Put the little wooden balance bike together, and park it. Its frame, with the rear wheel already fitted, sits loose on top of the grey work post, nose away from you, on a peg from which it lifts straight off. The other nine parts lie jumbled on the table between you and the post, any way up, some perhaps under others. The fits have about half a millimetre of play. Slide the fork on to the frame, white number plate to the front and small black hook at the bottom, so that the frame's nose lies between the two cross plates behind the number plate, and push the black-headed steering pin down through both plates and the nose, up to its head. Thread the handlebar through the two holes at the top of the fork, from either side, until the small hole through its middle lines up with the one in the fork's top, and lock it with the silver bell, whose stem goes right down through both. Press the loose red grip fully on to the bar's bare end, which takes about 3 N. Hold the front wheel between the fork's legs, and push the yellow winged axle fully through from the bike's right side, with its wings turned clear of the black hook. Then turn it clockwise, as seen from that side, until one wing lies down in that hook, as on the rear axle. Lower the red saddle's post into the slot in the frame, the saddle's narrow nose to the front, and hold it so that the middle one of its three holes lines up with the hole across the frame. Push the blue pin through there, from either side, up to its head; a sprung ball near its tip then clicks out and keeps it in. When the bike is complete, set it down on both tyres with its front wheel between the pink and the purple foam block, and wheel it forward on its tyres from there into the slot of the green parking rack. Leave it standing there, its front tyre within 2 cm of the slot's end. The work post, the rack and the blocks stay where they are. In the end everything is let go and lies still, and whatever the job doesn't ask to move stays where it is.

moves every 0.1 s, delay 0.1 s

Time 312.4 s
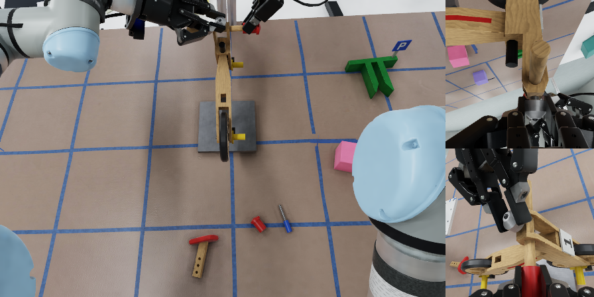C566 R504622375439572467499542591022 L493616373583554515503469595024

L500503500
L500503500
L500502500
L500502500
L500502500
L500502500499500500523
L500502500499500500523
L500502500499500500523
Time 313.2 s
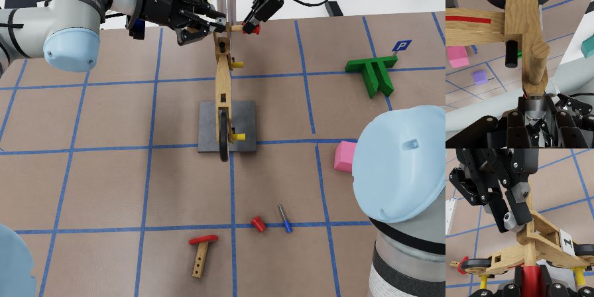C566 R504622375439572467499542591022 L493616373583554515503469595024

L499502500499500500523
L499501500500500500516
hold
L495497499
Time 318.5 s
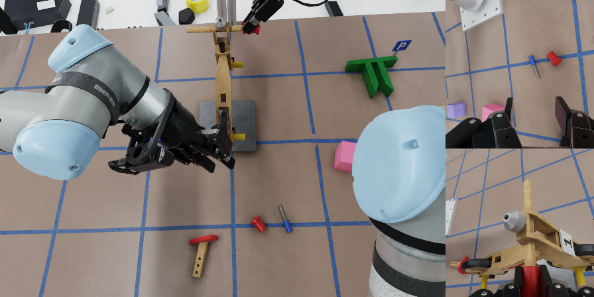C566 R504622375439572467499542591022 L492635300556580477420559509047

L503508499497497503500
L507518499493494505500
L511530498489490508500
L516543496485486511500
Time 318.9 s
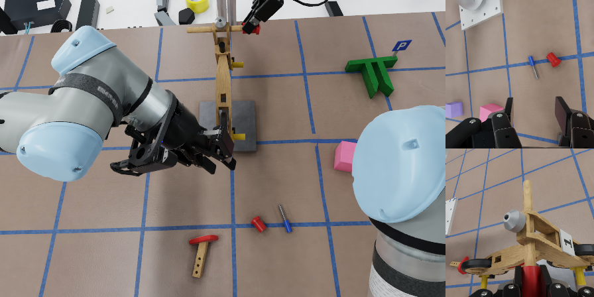C566 R504622375439572467499542591022 L493637299554580476418557504047

L520553494482483514500
L523562491479479517500
L525569488478477520500
L526574484478475522500
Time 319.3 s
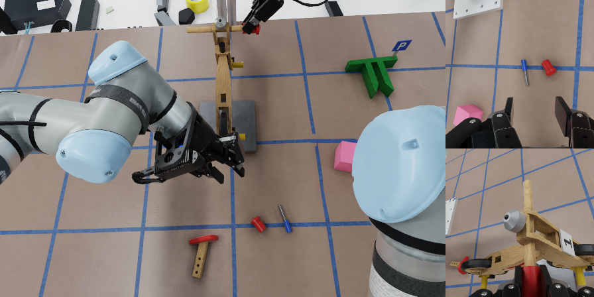C566 R504622375439572467499542591022 L498650298549582471413545483047

L526577481479474523500
L525576478480474523500
L523573477482475523500
L521568477484476522500
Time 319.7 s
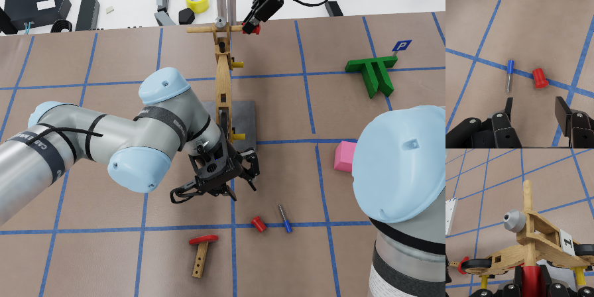C566 R504622375439572467499542591022 L504668293539585466412523458047

L517560478487479519500
L514550481490482516500
L510537485493487512500
L506525490495492508500
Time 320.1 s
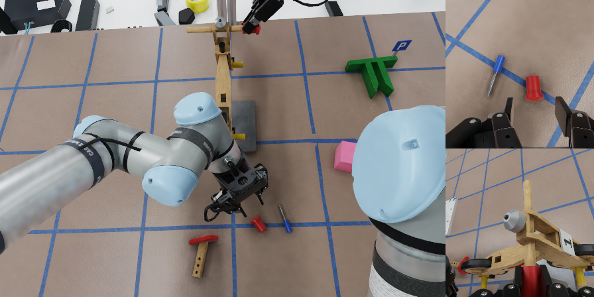C566 R504622375439572467499542591022 L508682288532587463419505442047

L503515494497495505500
L501508497498498502500
L501505498
L500503499
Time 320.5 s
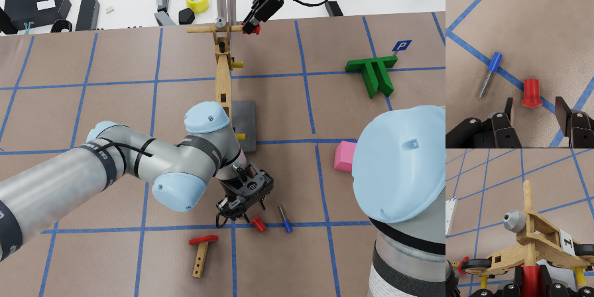C566 R504622375439572467499542591022 L509685287530587462421501439047

L500502499
hold
hold
hold
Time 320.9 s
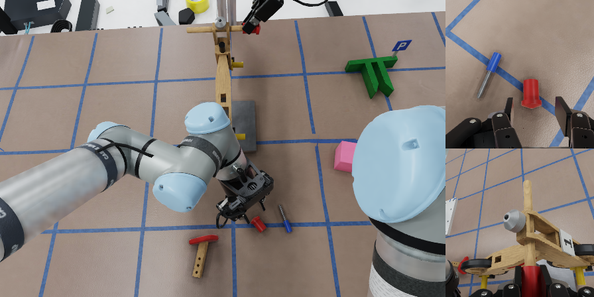C566 R504622375439572467499542591022 L509685287530587461421500439047

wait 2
L502505498500500500492
L504510496500499501492
L505515494500499501492
L505514494
L506516493
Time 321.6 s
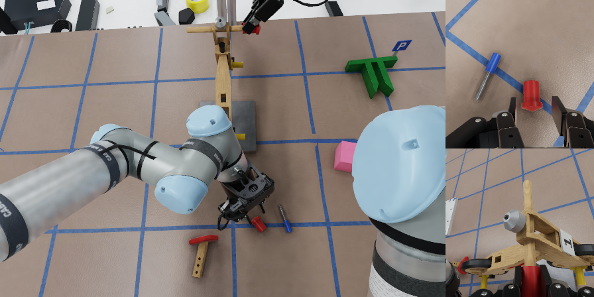C566 R504622375439572467499542591022 L510688286530587462421500438039

L506517492
L507519492
L506516493
L506517493
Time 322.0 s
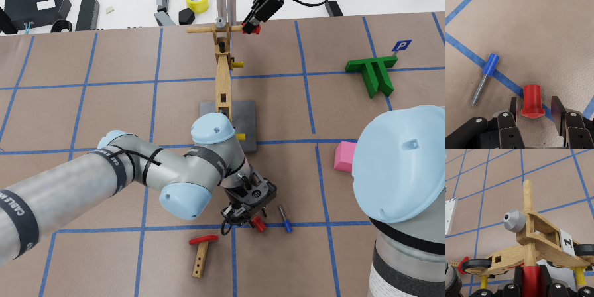C566 R504622375439572467499542591022 L511692284530587462421500438039

L506517492
L506516493
L505515493
L504512495
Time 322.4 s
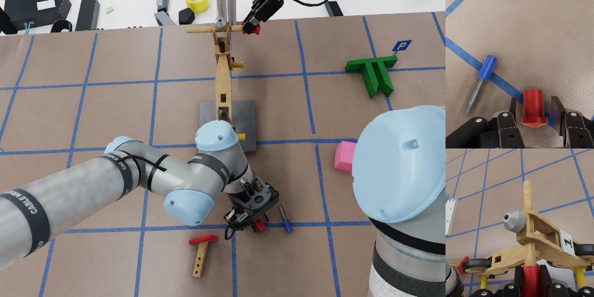C566 R504622375439572467499542591022 L513696282530587462421500438039

L503509496
L503507497
L502505498
L502503498
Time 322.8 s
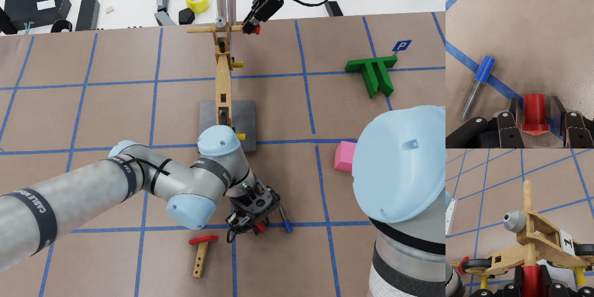C566 R504622375439572467499542591022 L513698281530587462421500438039

L501502499
L501501499500499500462
L500500500500499500462
L500500500500499500462
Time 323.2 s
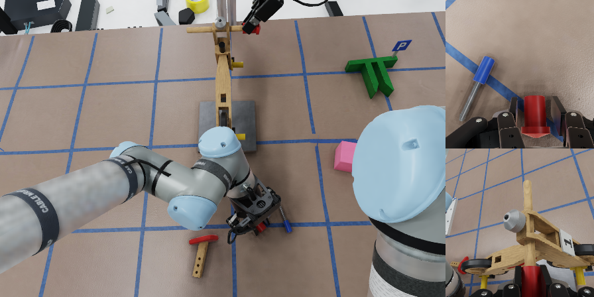C566 R504622375439572467499542591022 L514699281530587462422500438039

hold
L500500500501500500477
L500500500501500500479
L500499500501500500479
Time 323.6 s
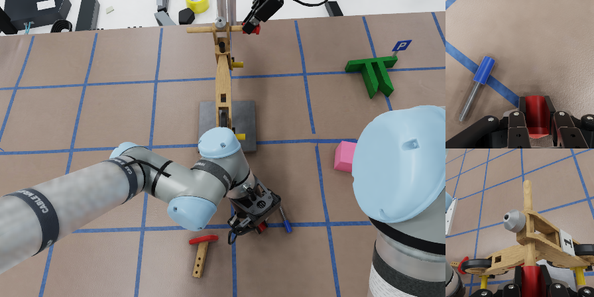C566 R504622375439572467499542591022 L514699281531587462422500437022

L500499500500500500479
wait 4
L500493501
L500486501
L500463501
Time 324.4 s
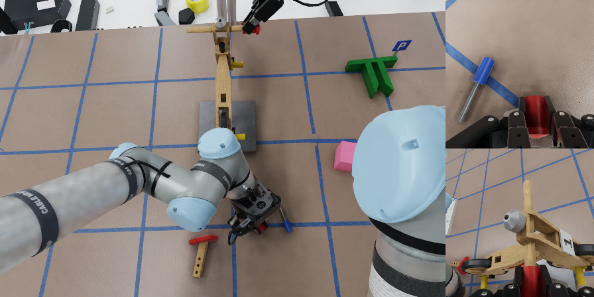C566 R504622375439572467499542591022 L514698281530587462422500437022

L500441501
L500447501
L500458501
L500474501
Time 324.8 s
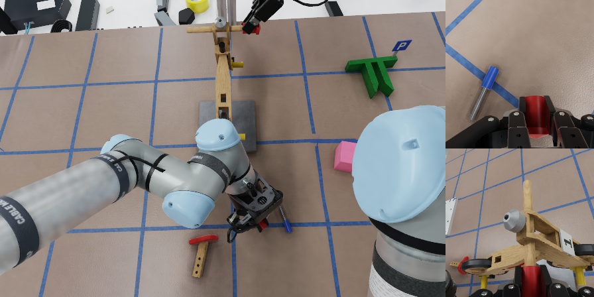C566 R504622375439572467499542591022 L514687281530587462422500437022

L500486501
L501492501
L501496501
L501497501
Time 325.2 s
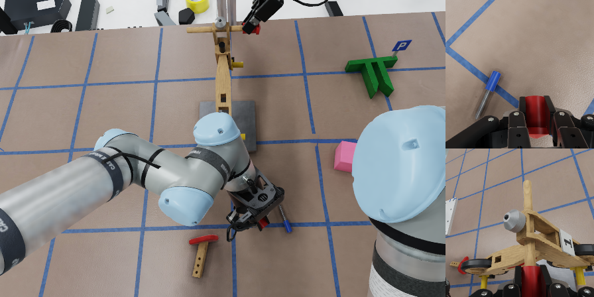C566 R504622375439572467499542591022 L514684281530587462422500437022

hold
hold
hold
hold
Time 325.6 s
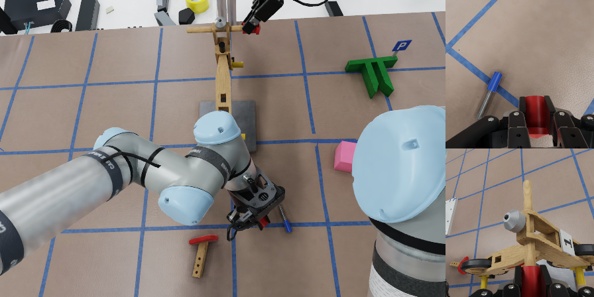C566 R504622375439572467499542591022 L514683281531587462422500437022

hold
L495492507501498499490
L483465527503493496490
L463427551506486493490
L439386571509479490490
L445400561508481491490
L427377562511477490490
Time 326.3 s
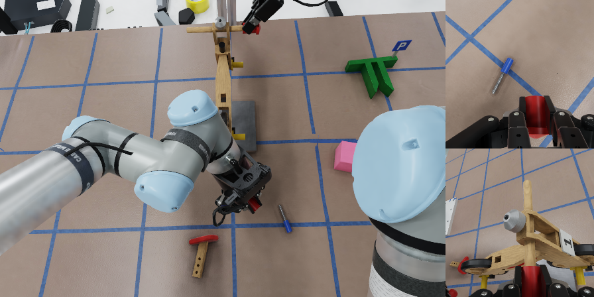C566 R504622375439572467499542591022 L505665294540587471430508429022

L443408543508483493490
L429390540511480492490
L445417527508485494490
L435404522510482493490
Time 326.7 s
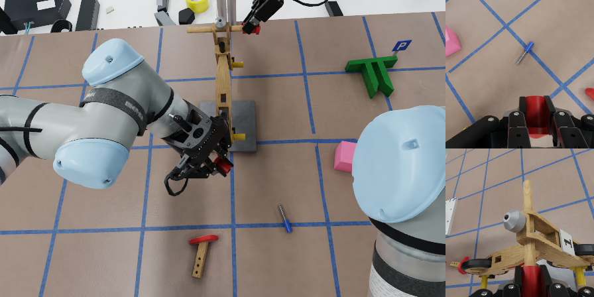C566 R504622375439572467499542591022 L489640305549586485443518420022

L435405515511482494490
L442417509510484495490
L458439504507488496490
L474463501505492497490
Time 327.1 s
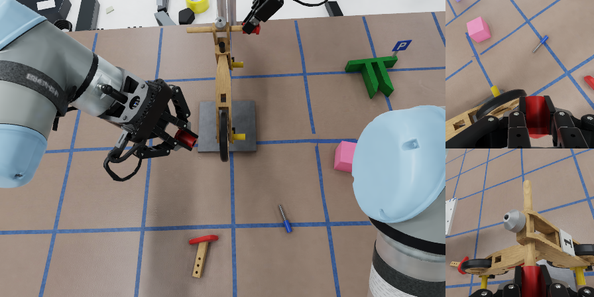C566 R504622375439572467499542591022 L475619309554584499455528415022

L486480500502496498490
L493490500
L497495500
L498498500
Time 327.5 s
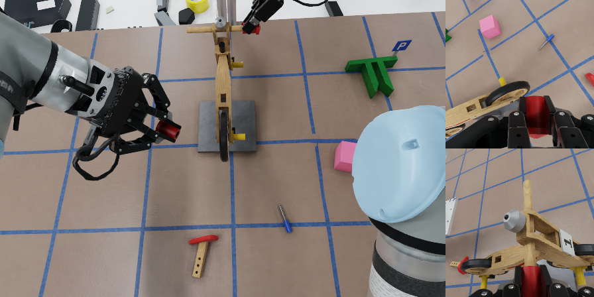C566 R504622375439572467499542591022 L472615309555583502459530414022

hold
hold
L500501506501499500490
L500502520502497500490
